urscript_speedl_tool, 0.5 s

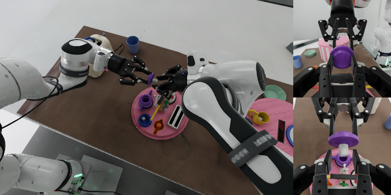R 40 537 324, -65 67 36, 44 -6 90, 40. L -1 536 347, 90 5 -44, -44 7 -89, 39. Camera 859, -1 90 43, 100 1 0

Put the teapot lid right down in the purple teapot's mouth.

speedl(in_tool([0.000, 0.001, -0.001, -0.01, 0.00, 0.00]), a=5) # right
rq_move(255) # right
speedl(in_tool([0.000, 0.000, 0.000, 0.00, 0.00, 0.00]), a=5) # left
rq_move(255) # left
